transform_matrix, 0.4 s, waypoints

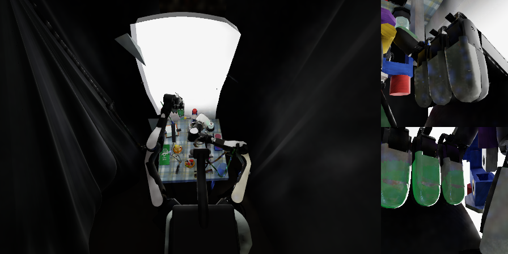R 559 5 187, 63 61 -48, -69 72 2, 18, tips 50 99 67, 59 63 77, 27 85 -5, 45 78 -12, 57 80 -32. L 565 86 249, -41 -62 -67, 87 -5 -49, 12, tips 38 -92 71, 40 -58 76, 18 -76 6, 34 -76 -8, 49 -75 -21. Camera -171 38 1256, 55 -1 -84, -1 -100 0
right matrix: -0.359 -0.690 0.628 0.559 -0.319 0.723 0.612 0.005 -0.877 0.019 -0.480 0.187; gripper: 0.018; thumb: 0.050 0.099 0.067; index: 0.059 0.063 0.077; middle: 0.027 0.085 -0.005; ring: 0.045 0.078 -0.012; little: 0.057 0.080 -0.032
left matrix: -0.273 0.869 -0.412 0.565 0.784 -0.047 -0.619 0.086 -0.557 -0.492 -0.669 0.249; gripper: 0.012; thumb: 0.038 -0.092 0.071; index: 0.040 -0.058 0.076; middle: 0.018 -0.076 0.006; ring: 0.034 -0.076 -0.008; little: 0.049 -0.075 -0.021

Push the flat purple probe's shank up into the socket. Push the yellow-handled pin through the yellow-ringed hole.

right matrix: -0.363 -0.670 0.648 0.561 -0.292 0.742 0.604 0.001 -0.885 0.031 -0.465 0.189; gripper: 0.000
left matrix: -0.274 0.869 -0.411 0.565 0.782 -0.047 -0.621 0.086 -0.560 -0.492 -0.667 0.249; gripper: 0.000; thumb: 0.038 -0.093 0.071
